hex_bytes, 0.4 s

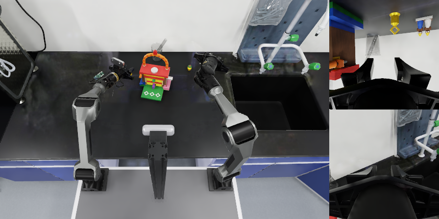R 244 696 684, 37 41 84, 89 11 -45, 30. L -201 932 824, 45 36 82, -87 -1 49, 40. Camera 1038, 2 87 50, 100 -2 0

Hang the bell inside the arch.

8558E47A37C7819830A5A86981B8248098257FE8B1
